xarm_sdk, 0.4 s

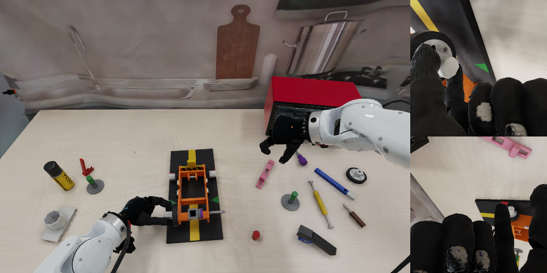R 500 -214 177, -24 11 -96, -75 -65 12, 31, tips -9 -133 194, -1 -178 190, -4 -127 90, 6 -125 86, 10 -127 69. L 371 107 59, -9 -87 -49, 95 8 -31, 18, tips -19 145 188, -17 165 179, -11 134 94, -1 132 79, 10 126 67. Camera 93 -15 699, 68 1 -73, 0 -100 -2
right.set_servo_cartesian([500.3, -213.7, 177.5, 173.2, 14.0, -50.7])
right.set_gripper_position(299)
right.move_thumb(-9.3, -132.5, 194.2)
right.move_index(-1.5, -177.6, 189.9)
right.move_middle(-3.8, -127.0, 90.2)
right.move_ring(6.4, -125.2, 85.7)
right.move_little(10.3, -126.7, 69.3)
left.set_servo_cartesian([371.0, 107.4, 58.7, -147.3, 54.4, 122.3])
left.set_gripper_position(164)
left.move_thumb(-19.1, 144.7, 187.8)
left.move_index(-17.1, 165.3, 178.9)
left.move_middle(-11.0, 133.8, 94.4)
left.move_ring(-1.4, 131.8, 79.4)
left.move_little(9.8, 125.8, 67.1)

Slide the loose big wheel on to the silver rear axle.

right.set_servo_cartesian([516.7, -270.0, 183.9, 173.1, 11.6, -63.1])
right.set_gripper_position(324)
right.move_thumb(-8.5, -133.3, 193.9)
right.move_index(-1.4, -177.5, 189.9)
left.set_servo_cartesian([371.0, 107.3, 58.8, -147.4, 54.5, 122.3])
left.set_gripper_position(0)
left.move_thumb(-19.4, 144.5, 187.9)
left.move_index(-17.4, 165.8, 179.2)
